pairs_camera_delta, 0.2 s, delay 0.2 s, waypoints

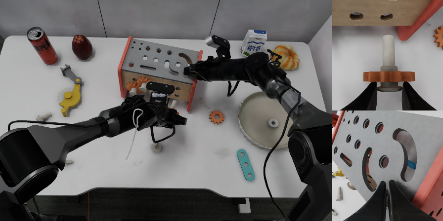R 67 -119 805, -72 -8 69, 69 1 73, 0. L 8 21 814, 31 7 95, 93 18 -32, 24. Camera 851, 3 -41 -91

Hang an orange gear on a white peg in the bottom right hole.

R: position x=+6 y=-1 z=+12 rotation rx=+0.0 ry=+0.8 rz=+1.7 | L: position x=+4 y=-7 z=+8 rotation rx=-1.1 ry=-1.1 rz=-1.1 grip=-24
